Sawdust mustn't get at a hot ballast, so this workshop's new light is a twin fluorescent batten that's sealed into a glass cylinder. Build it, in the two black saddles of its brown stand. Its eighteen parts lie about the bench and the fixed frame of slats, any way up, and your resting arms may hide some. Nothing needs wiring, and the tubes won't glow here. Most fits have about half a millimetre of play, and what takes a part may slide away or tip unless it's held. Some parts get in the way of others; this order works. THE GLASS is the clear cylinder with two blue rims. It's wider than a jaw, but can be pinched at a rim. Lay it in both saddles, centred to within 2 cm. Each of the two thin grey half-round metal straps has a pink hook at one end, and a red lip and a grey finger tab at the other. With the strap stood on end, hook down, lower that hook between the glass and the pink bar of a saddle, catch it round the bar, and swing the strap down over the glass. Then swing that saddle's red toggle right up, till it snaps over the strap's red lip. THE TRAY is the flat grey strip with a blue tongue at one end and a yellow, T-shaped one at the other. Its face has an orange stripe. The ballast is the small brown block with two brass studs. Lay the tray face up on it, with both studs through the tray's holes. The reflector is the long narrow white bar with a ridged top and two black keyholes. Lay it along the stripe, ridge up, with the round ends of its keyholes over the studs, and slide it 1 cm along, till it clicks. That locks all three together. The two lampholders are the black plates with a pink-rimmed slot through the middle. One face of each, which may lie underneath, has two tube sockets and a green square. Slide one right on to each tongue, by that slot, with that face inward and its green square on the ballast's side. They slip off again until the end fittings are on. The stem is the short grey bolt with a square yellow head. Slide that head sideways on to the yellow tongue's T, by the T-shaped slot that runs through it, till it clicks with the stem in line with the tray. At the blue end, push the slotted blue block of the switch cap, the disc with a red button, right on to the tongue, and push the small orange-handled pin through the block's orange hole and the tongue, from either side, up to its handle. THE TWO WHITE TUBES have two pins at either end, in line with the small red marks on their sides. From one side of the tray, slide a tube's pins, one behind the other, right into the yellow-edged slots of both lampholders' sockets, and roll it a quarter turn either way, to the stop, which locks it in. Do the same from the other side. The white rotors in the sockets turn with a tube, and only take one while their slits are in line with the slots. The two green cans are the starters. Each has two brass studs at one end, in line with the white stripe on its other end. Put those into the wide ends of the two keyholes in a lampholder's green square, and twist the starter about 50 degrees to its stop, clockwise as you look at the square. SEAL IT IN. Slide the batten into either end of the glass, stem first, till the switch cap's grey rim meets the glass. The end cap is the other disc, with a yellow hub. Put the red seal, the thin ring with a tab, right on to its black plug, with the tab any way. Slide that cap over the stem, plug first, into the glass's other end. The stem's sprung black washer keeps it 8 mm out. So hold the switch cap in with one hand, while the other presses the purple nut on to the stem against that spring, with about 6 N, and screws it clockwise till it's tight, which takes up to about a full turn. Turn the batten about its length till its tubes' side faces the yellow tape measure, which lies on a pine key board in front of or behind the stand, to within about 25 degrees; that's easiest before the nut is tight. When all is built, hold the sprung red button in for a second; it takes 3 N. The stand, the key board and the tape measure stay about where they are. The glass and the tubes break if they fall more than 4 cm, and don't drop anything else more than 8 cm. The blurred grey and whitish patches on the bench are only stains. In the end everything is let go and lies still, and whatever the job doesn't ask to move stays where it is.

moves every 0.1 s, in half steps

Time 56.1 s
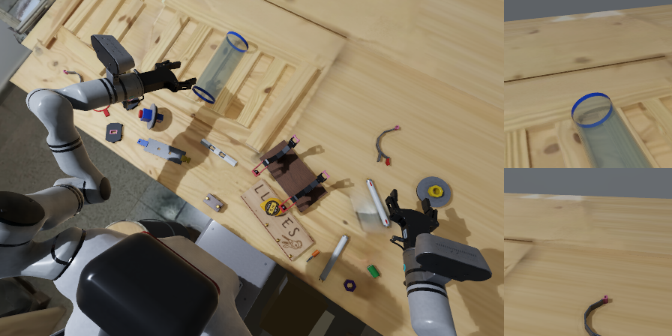C577 R574653263523557579595502470064e523642179 L439655350559559554567501426065e387641268

R485492479487502507500 L478490483489498508500
R469482457476504513500 L455480463479494515500
R478478466480502505500 L463476474486498514500
R479480464479502507500 L462480473484498515500
R469480454473504512500 L452478463479496518500
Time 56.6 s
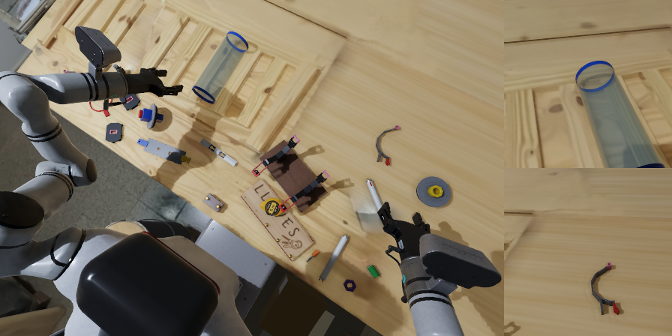C577 R567651255519571568594508466064e533637180 L431652342551573546570496429065e382636277

R480478466479502504500 L463478474486498514500
R479478464479502504500e561444491 L462478473484498515500e453446538
R468478456473506510500e569428494 L454478461479494518500e444430543
R482480462479502504500 L455480474486496517500
R482478464479502504500 L459480473486498517500
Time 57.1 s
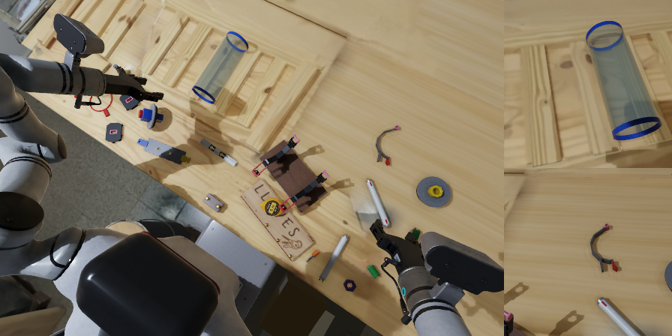C577 R560646245515585551592508461064e548623182 L420647334538586535574494433065e372622287

R469478454472506511500 L454478461479494518500
R479480464479502504500e544422479 L465480473484496515500e459434518
R482478462479504504500e534422483 L459480473486496517500e455428511
R472478452473506510500 L447476463480494520500
R482480464479502504500 L456480473486496517500
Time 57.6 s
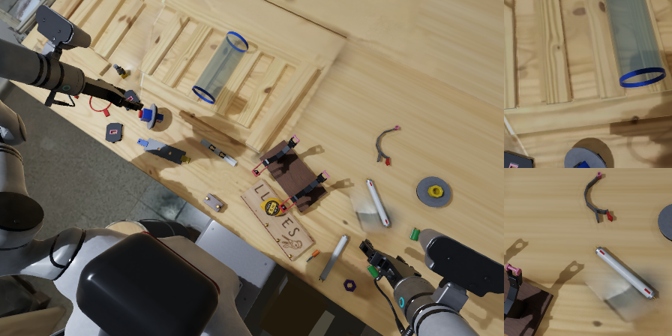C577 R552642234508595530588507454064e558604180 L409642325523595520579494438065e364605292

R480480466479504504500e517434497 L462480473486494517500e473434501
R473480462476506507500e514428497 L459480467483494517500e472428497
R479478464480504505500 L459478473486494517500
R490486482490502501500 L476488484491496508500
R490490484490502501500 L483490489494498506500e483462491
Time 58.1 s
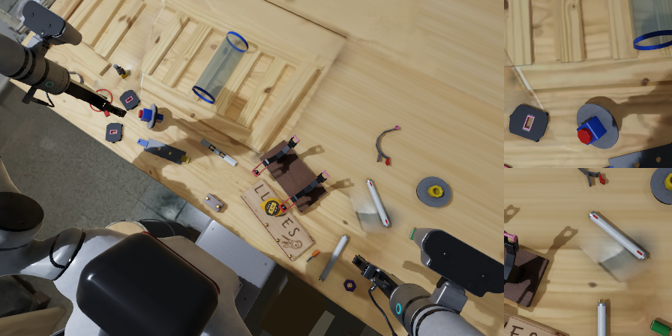C577 R546638226503599512586503449064e561590181 L400638318510599508582497443065e359591293

R487492482489504503500e503448483 L480490483491498508500e479452487
R489490483490502504500e500442475 L477490486493496510500
R496490484493504501500 L483492489496496507500
R494492489493504501500 L487494490494498506500e489464489
R493494490493502501500e497462489 L490494490496500504500e485456484
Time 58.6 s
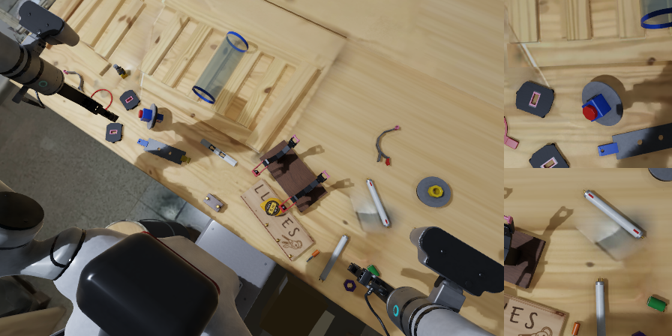C577 R543636222500600504585502447064e561581179 L396636314503600503583499445065e356582290

R496494490494500500500e496454482 L487492493496498504500
R499492490494502500500 L487494493496498504500
R496494490494502500500 L490494493496498504500e493462487
R496496496e493466487 L494496494e490456482
Re493470484 L496496499
